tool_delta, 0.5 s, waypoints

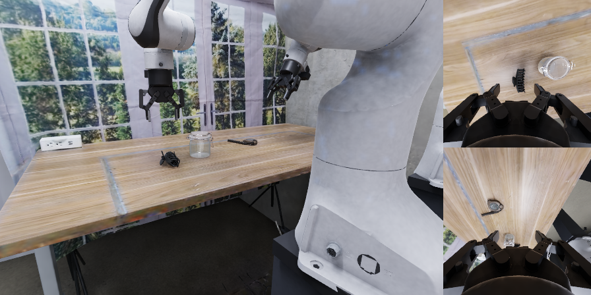R 231 39 977, -42 87 -27, 54 -1 -84, 85. L -195 99 769, 0 100 3, 94 -1 34, 80. Camera 250, 0 25 97, 100 0 0

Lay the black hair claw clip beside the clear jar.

R500500500 L485502494501496499501
